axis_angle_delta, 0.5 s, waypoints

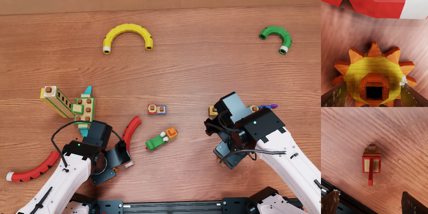R 159 -170 134, -1 -1 -100, 66 -75 0, 61. L 132 214 25, -1 1 -100, -89 -46 0, 52. Camera 19 24 908, 34 1 -94, -2 -100 -1

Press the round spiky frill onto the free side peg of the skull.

right rotation: 0.27 -0.57 0.78 0.1; gripper: 6.1
left position: -0.1 -0.1 -0.1; rotation: 0.38 0.36 0.85 0.2; gripper: 0.0
